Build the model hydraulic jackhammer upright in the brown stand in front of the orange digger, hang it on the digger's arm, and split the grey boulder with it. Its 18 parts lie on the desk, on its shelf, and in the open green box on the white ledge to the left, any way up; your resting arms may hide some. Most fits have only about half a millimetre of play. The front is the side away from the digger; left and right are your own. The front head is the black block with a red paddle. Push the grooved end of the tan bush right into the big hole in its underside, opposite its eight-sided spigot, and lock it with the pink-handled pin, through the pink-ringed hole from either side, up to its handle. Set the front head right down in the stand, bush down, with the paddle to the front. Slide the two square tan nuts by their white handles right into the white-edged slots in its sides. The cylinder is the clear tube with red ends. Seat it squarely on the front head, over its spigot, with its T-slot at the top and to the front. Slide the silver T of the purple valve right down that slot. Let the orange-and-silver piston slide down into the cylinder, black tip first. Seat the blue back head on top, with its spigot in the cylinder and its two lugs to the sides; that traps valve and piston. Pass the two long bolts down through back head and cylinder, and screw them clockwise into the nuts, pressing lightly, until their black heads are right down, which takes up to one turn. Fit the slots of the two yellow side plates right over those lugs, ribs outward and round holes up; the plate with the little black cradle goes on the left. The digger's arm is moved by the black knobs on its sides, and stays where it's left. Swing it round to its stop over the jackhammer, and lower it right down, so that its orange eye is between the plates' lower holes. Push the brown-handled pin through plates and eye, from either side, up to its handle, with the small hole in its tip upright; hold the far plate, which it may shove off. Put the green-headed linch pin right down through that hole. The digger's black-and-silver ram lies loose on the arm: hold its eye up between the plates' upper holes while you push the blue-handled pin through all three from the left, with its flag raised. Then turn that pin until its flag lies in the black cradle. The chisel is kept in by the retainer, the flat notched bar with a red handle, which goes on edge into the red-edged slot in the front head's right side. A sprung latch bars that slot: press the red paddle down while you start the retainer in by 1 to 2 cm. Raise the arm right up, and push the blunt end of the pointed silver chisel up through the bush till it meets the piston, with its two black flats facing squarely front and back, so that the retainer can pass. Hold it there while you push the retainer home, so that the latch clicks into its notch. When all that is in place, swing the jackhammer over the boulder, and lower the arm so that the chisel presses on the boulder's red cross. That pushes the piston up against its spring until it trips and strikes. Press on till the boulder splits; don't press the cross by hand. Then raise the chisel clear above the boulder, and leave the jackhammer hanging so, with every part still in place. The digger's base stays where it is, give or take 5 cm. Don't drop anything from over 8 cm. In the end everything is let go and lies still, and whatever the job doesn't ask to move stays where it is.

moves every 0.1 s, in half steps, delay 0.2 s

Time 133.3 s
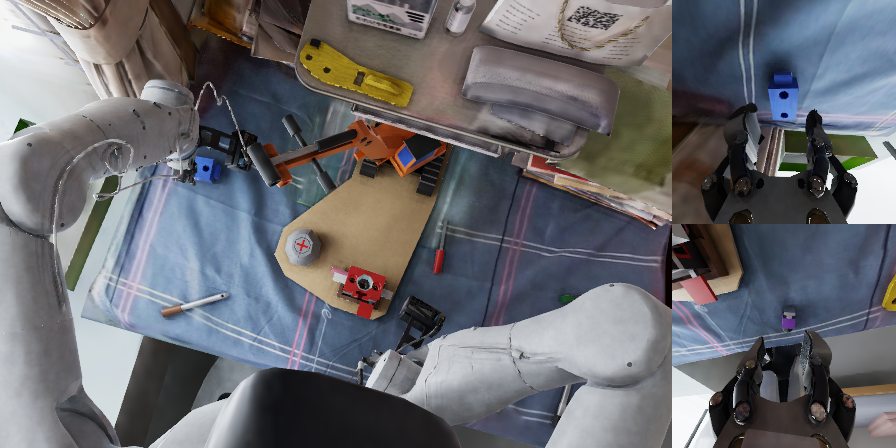C580 R526782233503600508587501450049e576663247 L434784325496600500483499401061e418655284

R502514491498510500500
R503514493498508498500
R503510495498506498500
hold
hold
